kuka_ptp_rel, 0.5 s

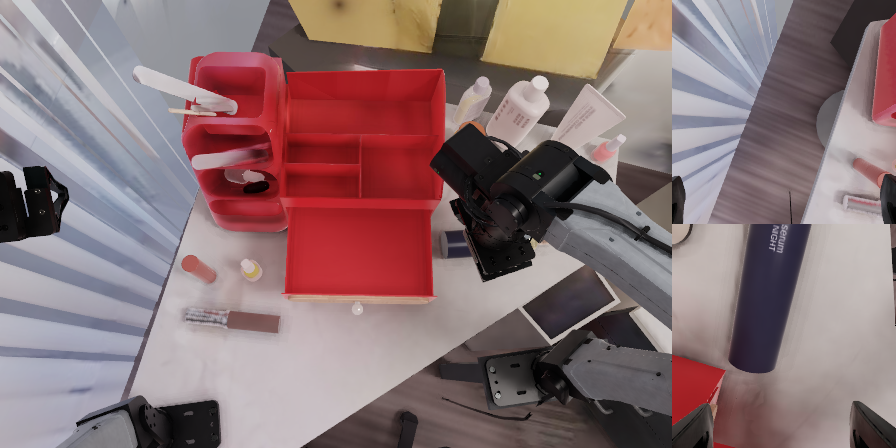R joints 33 80 67 -78 6 112, 197 -204 133, 4 -10 -99, -98 -18 -2, 68. L joints 12 77 97 -83 6 12, 280 350 296, 46 -1 -89, -3 -100 0, 98. Camera 57 23 798, 28 -4 -96, -14 -99 0

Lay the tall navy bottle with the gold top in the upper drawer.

R: PTP_REL {A1 -12.07, A2 0.99, A3 -4.62, A4 5.47, A5 -3.63, A6 -4.09}
R: GRIP(68.4)
